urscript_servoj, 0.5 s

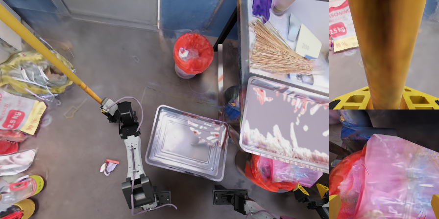R joints -97 94 82 -87 -56 -101, 105 -512 413, 84 -2 -54, -2 -100 1, 94. L joints 13 114 84 2 -43 -18, 502 466 384, 47 81 -34, 86 -51 -4, 22. Camera 306 201 1170, 22 -5 -97, -1 -100 5
servoj([-1.6921, 1.6379, 1.4381, -1.5148, -0.9825, -1.7542]) # right
rq_move(0) # right
servoj([0.2307, 1.9915, 1.4648, 0.0305, -0.7509, -0.3073]) # left
rq_move(196) # left

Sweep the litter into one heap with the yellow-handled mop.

servoj([0.0078, 2.1181, 1.7054, 0.0479, -0.4408, -0.1170]) # left
rq_move(255) # left
